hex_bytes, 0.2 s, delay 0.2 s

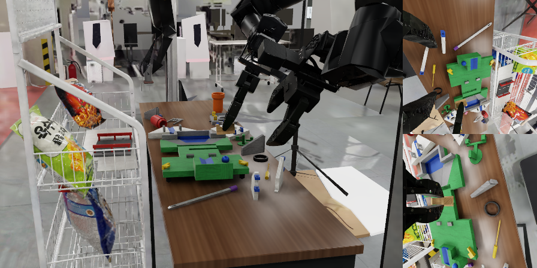R 69 333 1188, -43 89 -16, -1 -18 -98, 16. L 146 275 945, -42 77 49, 10 -49 86, 92. Camera 438, 0 29 96, 100 0 0

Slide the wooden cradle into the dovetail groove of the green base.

8867DC86F8507D475CFFF800800800800800800000
